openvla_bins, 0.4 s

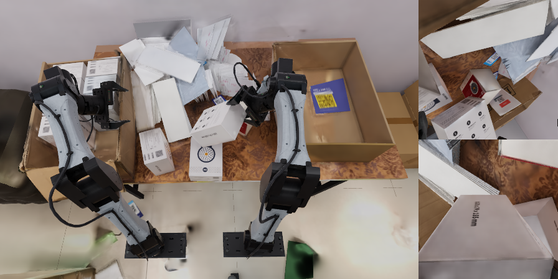R 93 -98 754, -61 11 79, 64 65 41, 75. L -281 -111 748, 57 -10 82, -1 -99 -11, 97. Camera 881, -1 -41 -91

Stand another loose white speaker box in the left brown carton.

119 107 131 102 100 167 89 165 114 131 143 171 135 254
